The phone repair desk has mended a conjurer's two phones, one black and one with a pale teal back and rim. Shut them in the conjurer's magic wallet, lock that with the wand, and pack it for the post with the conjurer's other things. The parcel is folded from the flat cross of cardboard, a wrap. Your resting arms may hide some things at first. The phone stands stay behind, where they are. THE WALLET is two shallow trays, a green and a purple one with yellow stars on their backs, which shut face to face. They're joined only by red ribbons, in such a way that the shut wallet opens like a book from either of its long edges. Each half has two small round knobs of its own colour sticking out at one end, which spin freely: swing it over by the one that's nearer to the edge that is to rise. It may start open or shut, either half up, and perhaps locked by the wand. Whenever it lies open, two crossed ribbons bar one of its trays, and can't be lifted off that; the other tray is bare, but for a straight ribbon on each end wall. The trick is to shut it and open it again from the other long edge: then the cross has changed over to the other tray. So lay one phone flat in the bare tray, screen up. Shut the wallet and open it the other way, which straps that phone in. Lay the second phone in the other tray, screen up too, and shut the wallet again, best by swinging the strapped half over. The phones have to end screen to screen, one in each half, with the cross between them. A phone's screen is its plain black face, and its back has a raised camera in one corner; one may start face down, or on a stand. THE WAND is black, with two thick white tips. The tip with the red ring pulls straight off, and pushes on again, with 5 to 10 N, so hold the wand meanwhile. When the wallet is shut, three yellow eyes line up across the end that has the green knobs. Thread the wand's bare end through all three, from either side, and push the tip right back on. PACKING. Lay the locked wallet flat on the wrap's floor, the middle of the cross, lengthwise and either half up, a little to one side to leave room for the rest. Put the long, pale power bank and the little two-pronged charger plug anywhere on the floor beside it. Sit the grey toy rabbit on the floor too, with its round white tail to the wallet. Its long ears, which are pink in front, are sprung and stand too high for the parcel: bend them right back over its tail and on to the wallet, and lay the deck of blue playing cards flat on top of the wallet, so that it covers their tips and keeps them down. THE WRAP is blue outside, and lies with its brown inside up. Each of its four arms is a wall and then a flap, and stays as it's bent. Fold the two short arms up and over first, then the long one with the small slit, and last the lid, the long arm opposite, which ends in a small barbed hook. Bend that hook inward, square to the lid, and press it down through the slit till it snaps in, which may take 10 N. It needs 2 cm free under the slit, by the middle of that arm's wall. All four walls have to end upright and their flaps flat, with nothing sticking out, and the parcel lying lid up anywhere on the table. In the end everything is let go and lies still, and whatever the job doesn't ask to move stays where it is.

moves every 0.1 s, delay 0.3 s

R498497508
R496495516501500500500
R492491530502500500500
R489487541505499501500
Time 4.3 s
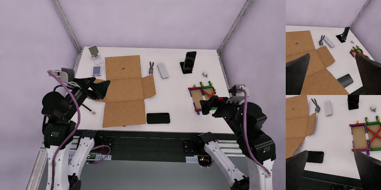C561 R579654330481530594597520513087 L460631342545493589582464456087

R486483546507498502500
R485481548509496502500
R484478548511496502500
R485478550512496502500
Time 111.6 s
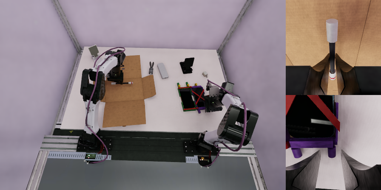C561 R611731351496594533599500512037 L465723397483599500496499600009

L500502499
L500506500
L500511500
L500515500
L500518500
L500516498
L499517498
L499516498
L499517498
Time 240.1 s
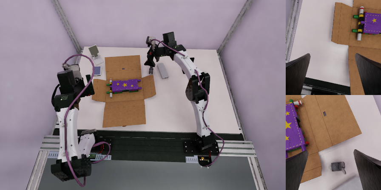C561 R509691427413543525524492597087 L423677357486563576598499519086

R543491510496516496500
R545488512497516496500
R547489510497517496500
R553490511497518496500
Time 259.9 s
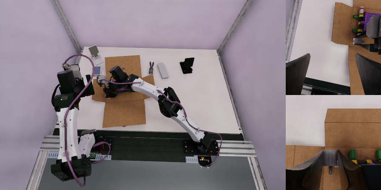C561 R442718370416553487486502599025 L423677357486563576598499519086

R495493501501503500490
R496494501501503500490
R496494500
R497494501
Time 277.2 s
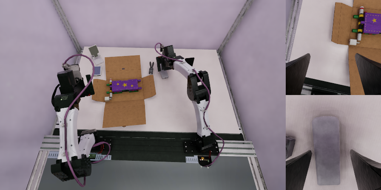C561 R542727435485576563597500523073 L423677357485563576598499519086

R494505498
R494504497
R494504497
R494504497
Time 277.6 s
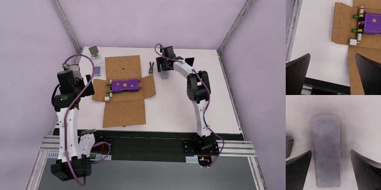C561 R542728435485576563597500523073 L423677357485563576598499519086

R494504497
R494504497
R494504497
R494504497
R494504497
R496504498
R499503499
hold
R502500500
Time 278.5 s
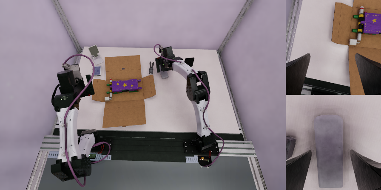C561 R540729435484576563597500524073 L423677357485563576598499519086

R502499501
R502499501
R502499501
R502499501
R502499501
R502499501
R502499501
R502499501
R502499501
R502499501
R501499501500500500460
R500499500500500500460
R500499500500500500460
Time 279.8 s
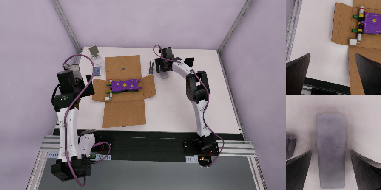C561 R540730434484576563597500524073 L423677357485563576598499519086

R499499500500500500460
R500499500500500500460
R500499500500500500460
R500494500
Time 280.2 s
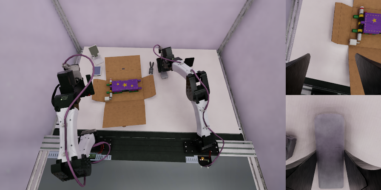C561 R540730434485576563597500524049 L423677357485563576598499519086

R500489500
R500476499
R500463499
R498446496500498500490
R496430494502497501490
R494419486503494501490
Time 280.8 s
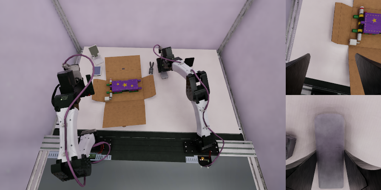C561 R540729434485577562597500524049 L423677357485563576598499519086

R495431485503494501490
R491421479504491501490
R490431485506492502490
R483423478506487502490
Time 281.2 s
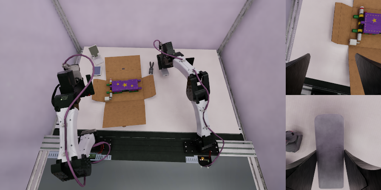C561 R540720433486579560597499524049 L423677357485563576598499519086

R478417471507483502490
R481426475506485502490
R475422469507481502490
R472422464507478502490
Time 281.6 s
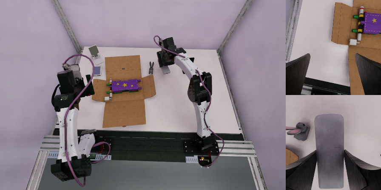C561 R540711430484579559596499527049 L423677357485563576598499519086

R478436469506481502490
R474437464506477502490
R472438460506475502490
R470440457507472501490
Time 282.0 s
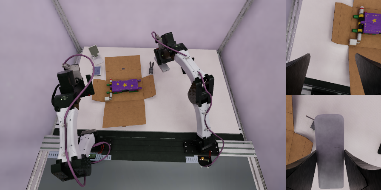C561 R533696423476578558591498542049 L423677357485563576598499519086

R466440453507470502490
R473447460507475503490
R474451461507474503490
R474456461507473503490
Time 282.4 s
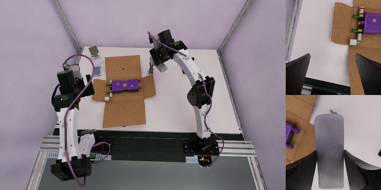C561 R525688415466578552581497558049 L423677357485563576598499519086

R470462457506471503490
R465464454506468503490
R463469452505467504490
R464474452504466504490
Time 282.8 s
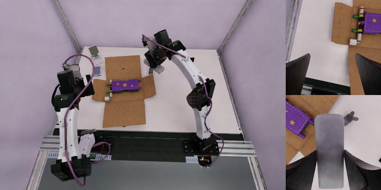C561 R518684407456578544567495574049 L423677357485563576598499519086

R467482455504468504490
R468489456503468504490
R476491464502475504490
R476497467501476505490
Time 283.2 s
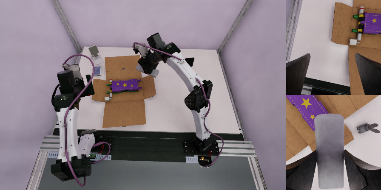C561 R507684396447579531545495589049 L423677357485563576598499519086

R476502469501477506490
R476504471501478506490
R473508472501478507490
R471507476502479508490
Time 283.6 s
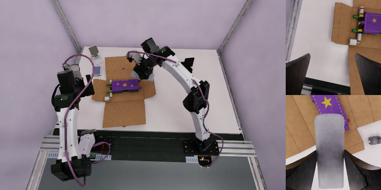C561 R500688388442580518525497597049 L423677357485563576598499519086

R470512479502480508490
R473519482501482507490
R474526486500483507490
R475531488499485506490
